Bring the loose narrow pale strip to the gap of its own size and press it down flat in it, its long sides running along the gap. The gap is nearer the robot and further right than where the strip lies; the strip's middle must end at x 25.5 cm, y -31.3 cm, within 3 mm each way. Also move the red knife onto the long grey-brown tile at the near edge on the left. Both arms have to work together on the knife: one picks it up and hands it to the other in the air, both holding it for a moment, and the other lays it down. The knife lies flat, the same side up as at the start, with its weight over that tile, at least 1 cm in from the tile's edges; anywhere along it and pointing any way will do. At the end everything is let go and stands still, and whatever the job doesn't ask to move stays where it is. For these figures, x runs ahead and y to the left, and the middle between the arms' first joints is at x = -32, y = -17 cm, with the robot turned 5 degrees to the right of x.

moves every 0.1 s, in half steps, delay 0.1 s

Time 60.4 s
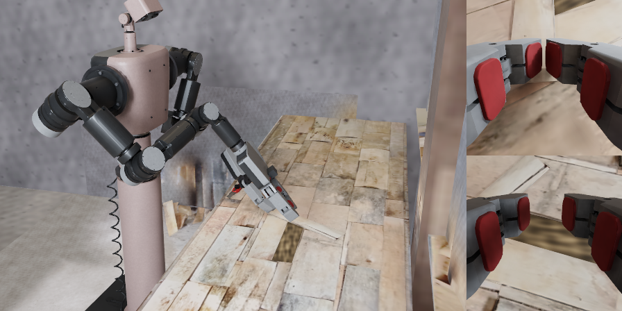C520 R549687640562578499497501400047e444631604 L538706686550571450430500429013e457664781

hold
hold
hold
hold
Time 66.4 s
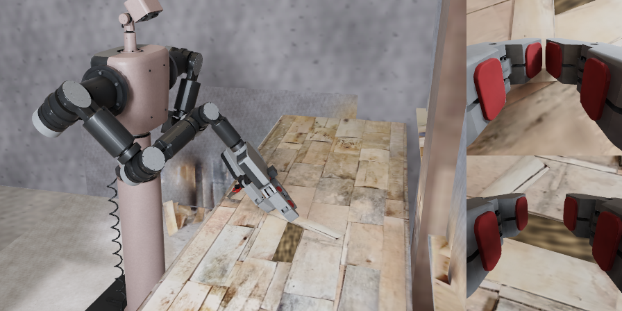C520 R549687640562578499497501400047e444631604 L538706686550571450430500429013e457664781

hold
hold
hold
hold
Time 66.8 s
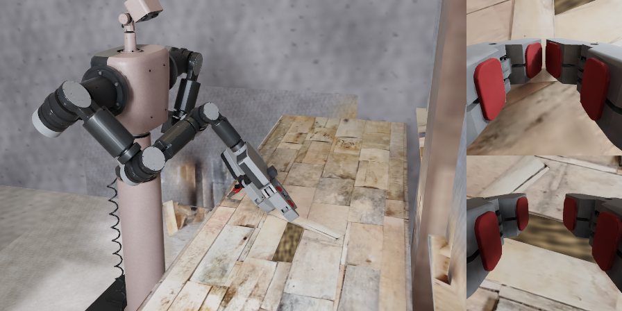C520 R549687640562578499497501400048e444631604 L538706686550571450430500429013e457664781

hold
hold
hold
hold
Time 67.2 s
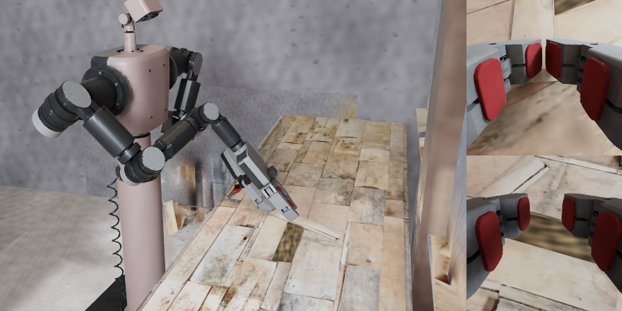C520 R549687640562578499497501400046e444631604 L538706686550571450430500429013e457664781

hold
hold
hold
hold
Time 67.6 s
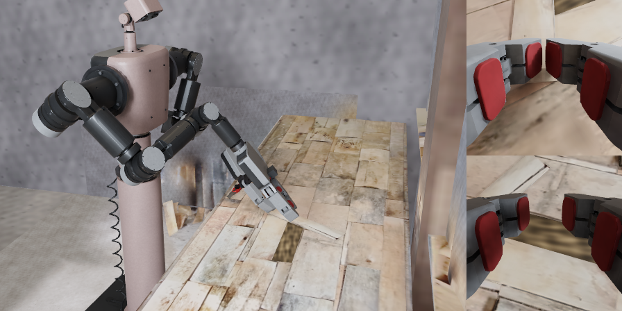C520 R549687640562578499497501400044e444631604 L538706686550571450430500429013e457664781

hold
hold
hold
hold
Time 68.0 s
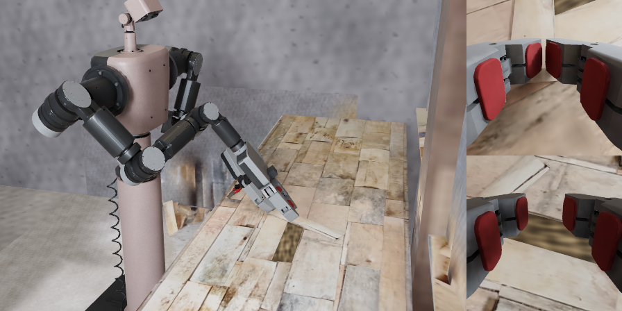C520 R549687640562578499497501400044e444631604 L538706686550571450430500429013e457664781

hold
hold
R521508512501494496470 L493500498
R545514524500486489468 L488500496500504500500
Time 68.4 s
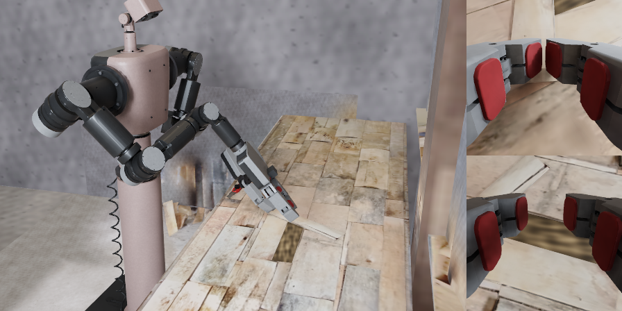C520 R551687642563577501500502400020e444632605 L538706686550571450430500429013e457664782

R549518523500486489495 L480502492500510500500
R548520521500486489500e485532524 L473502489500514500500
R548520521500486489500e482538532 L470502487501516502500
R546522526504488488500 L470502487501514502500
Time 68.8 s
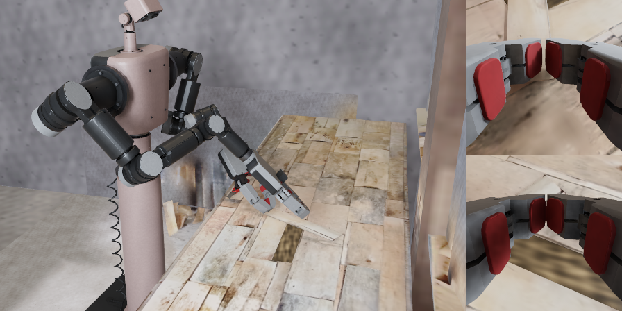C520 R562691647570571508511501401012e442635606 L532706684545571445423499436013e458664783

R547520525502486489500 L470500487500514500500
R546522522500486489500 L467500486500516500500
R539526514499490492500e497508527 L472502487500514500500e489500500
R529532511501494496500e500506530 L475502490500512500500e485500495
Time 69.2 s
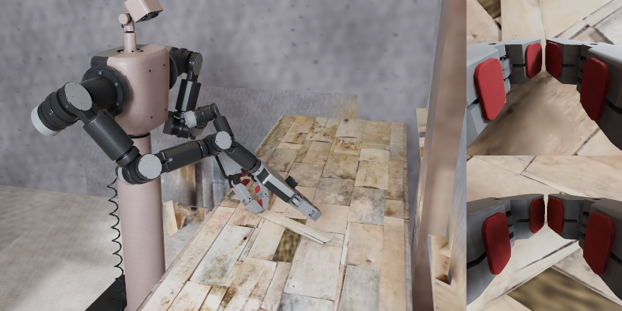C520 R573696651574565516521499402014e441637610 L526706681539571441416500446013e458665785

R519534510 L481502494500508500500
R514534503 L488500496500506500500
R506518500 L495500498
hold
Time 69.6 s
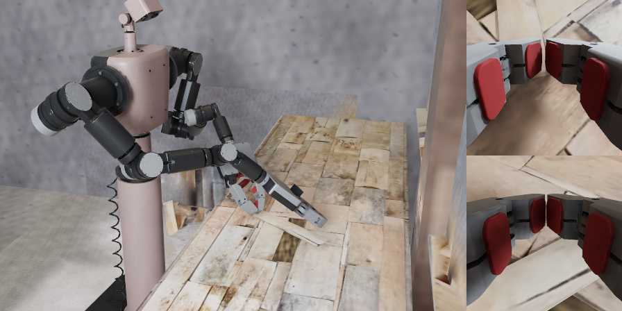C520 R576702653575564517522501402013e442637614 L523706679535571439414499449013e457665785

hold
hold
hold
R493502486
R486504473
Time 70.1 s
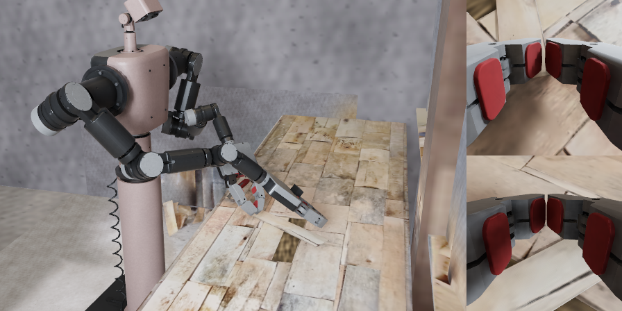C520 R576701653575563518523501403013e441638612 L523706679535571439414499449013e457665785

R480510463
R477516455
R483516466
R487516477
